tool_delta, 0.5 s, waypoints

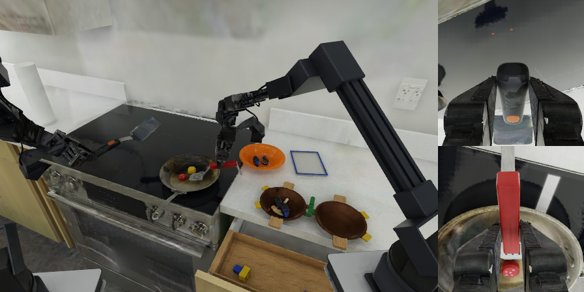R 4 509 676, -7 100 1, -14 0 -99, 16. L -417 488 697, 33 76 56, -71 -19 67, 28. Camera 596, 0 54 84, 100 0 0

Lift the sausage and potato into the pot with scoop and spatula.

R500500500500500500484 L461502471503482544472
